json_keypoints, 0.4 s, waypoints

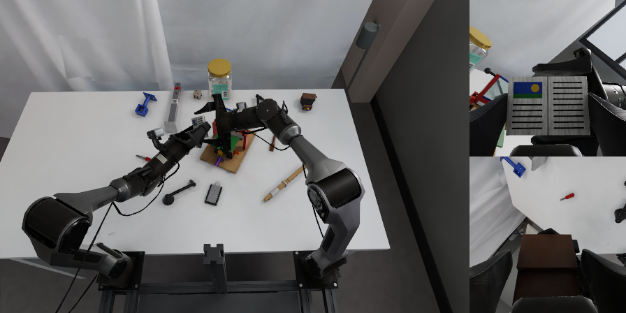R 358 47 264, 20 84 -51, -78 -18 -60, 77. L 347 57 270, 75 -65 6, -46 -47 75, 88. Camera -142 -38 951, 50 -1 -87, -1 -100 1
{"right": {"points": [334.5, -53.4, 324.7, 395.7, 56.1, 293.0, 320.4, 38.6, 234.7]}, "left": {"points": [256.0, 135.7, 263.1, 321.6, 32.2, 311.0, 371.6, 82.4, 229.9]}}

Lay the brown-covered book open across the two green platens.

{"right": {"points": [317.6, -99.0, 349.0, 380.5, 9.3, 315.4, 307.9, -12.5, 252.9]}, "left": {"points": [259.9, 132.4, 262.2, 335.4, 37.8, 291.8, 365.8, 70.1, 242.2]}}
